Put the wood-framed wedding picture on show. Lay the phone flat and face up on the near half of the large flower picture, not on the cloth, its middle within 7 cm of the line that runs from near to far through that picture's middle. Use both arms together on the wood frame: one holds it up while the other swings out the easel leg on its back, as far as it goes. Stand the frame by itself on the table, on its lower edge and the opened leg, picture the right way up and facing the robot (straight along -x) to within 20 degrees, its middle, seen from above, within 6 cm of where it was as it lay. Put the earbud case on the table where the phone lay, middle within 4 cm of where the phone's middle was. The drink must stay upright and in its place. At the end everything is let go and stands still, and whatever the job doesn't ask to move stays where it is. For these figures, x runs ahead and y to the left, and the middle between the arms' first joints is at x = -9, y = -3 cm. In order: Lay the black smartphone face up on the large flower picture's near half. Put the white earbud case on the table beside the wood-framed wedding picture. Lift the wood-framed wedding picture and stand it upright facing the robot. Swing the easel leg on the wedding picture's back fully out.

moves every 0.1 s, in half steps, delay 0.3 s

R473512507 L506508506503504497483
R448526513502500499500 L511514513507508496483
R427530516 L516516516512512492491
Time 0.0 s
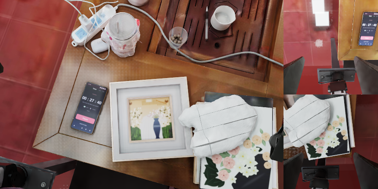C579 R579628253514587548597499474087 L412632297514590542597497474087

R447512505508506497500 L515504508513512494500
R451508504509510497500 L518498503515514493500
R444514510509510497500 L519498506518516492500
R430524513508510497500 L520504510518518492500
R452514508506510498500 L516500503513516494500
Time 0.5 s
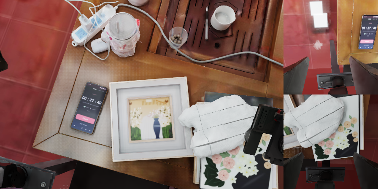C579 R568634257511587547598499478087 L414637300517589543596495472071

R454514507508512497500 L516498505513516494500
R447514511509512497500 L518500511516516492500
R433522514510510499500 L523504511518518490500
R456514508508512499500 L518498503515516493500
R457514510508512499500 L518496503515516493500
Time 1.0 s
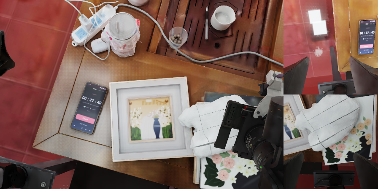C579 R555641259512587548598499479087 L416641303524585547593494465071

R448516515509512497500 L518496509518516492500
R432524518509510497500 L521502512518518492500
R456518513508510497500 L515498506515516493500
R457524517506512498500 L515498506515516493500
R448526522508512497500 L516496509518516492500
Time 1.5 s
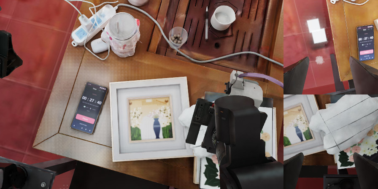C579 R542646262512585551598499478087 L419645306531580551590492457071

R432534523506508498500 L517500513520516489500
R453528516503510497500 L513496506515514493500
R455526517506510498500 L515496506515514493500
R446524522509510497500 L516496509518516492500
R432532523508508497500 L518502511518518490500
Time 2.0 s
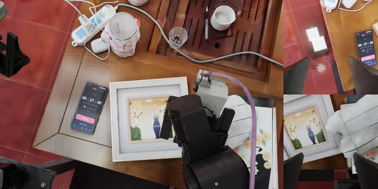C579 R529652265513585552597499478087 L422649309538575554586491450071

R453526518505508496500 L515496506515514493500
R454524520508510497500 L515494506515514493500
R444520523510510499500 L516496511518516492500
R429528526510508499500 L519500513518518492500
R447518524510508499500 L513496506515514493500
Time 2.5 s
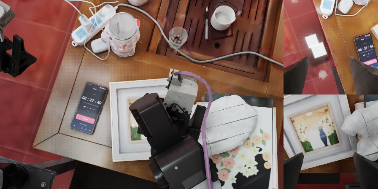C579 R517659268514584552597498476087 L425652312545570555582491444071

R444508529513508500500 L513496506515514493500
R436502534516508503500 L515500512516516492500
R418508540516506503500 L517504513518518490500
R439502531513506502500 L513500508513514494500
R439502531513506502500 L515504508512516492500
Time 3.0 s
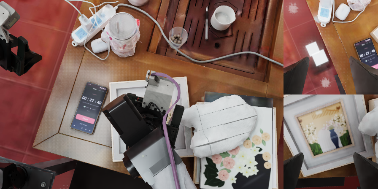C579 R506667269517584552597496475087 L428655315552564557578492438071

R432500536516506503500 L517508513515516493500
R418508538516506503500 L517516513514518491500
R436504530514506504500 L513514508508514493500
R436506530516506503500 L513514508508514493500
R430506536516506503500 L515512514513516494500
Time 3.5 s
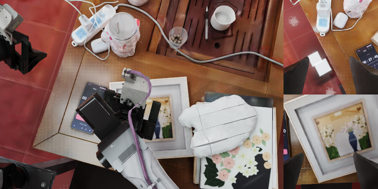C579 R493673273518583553597495475087 L431657318559556558573494432071

R416514539516504503500 L516516516512518492500
R437512527513504502500 L513514508508514493500
R439514527513504502500 L513514508510514492500
R431512534515506506500 L515512512513516494500
R423518534514504504500 L517516513512518492500
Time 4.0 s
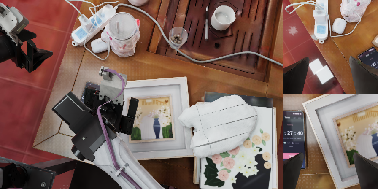C579 R480680276519582554597495474087 L433661321565550557568495426071

R439518525513504502500 L513514508508514493500
R450514521511504503500 L507506502505510496500
R454506522511504503500 L504498499506508498500
R455504523511504503500 L501494502506506498500
R461506517511504501500 L501496502506504498500
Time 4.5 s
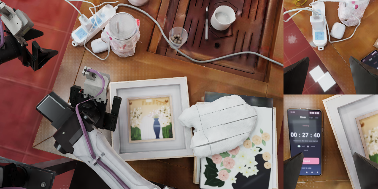C579 R469688279519581556596496474087 L436665323571545555562497422071

R467504513511502501500 L499496503504504499500
R471500514511502501500
R473496515511502501500
R473496515511502501500
R475496513509502501500
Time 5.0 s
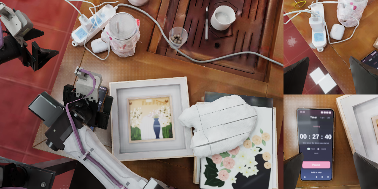C579 R463692281519580557596497473087 L436664324572543554561497421071

R475498513509502501500
R479494511509502501500
R484492510508502499500
R486490509508502499500
R486488509509502501500
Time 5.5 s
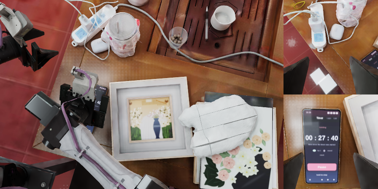C579 R461694282518580558596498473087 L436665323573543553560498420071

R488488508509502501500 L501496502
R488488508508502499500 L501496502
R490490508506502500500 L501496502
R493494504 L501496502
L501496502
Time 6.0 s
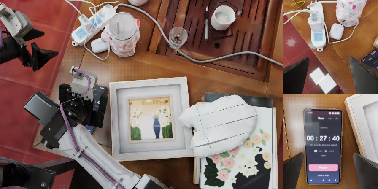C579 R460694283519579558596498472087 L436665323573543553560497420071

L501496502
L501496502
L501496502
hold
L501496502
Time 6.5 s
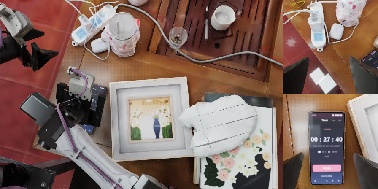C579 R459693284519577560596499471087 L436665323573543553560497420071

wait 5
R500518500
R497532499
R499544498
R506552492
R511552490496500493500
R511546490496500495500
R510540492
R510538492
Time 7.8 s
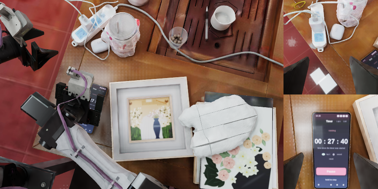C579 R457696285518577562596501472087 L436664324573543554560498420071

R510538492
R512540492496500495500
R514534491496500495500
R514528491496500495500
R514524491496500495500
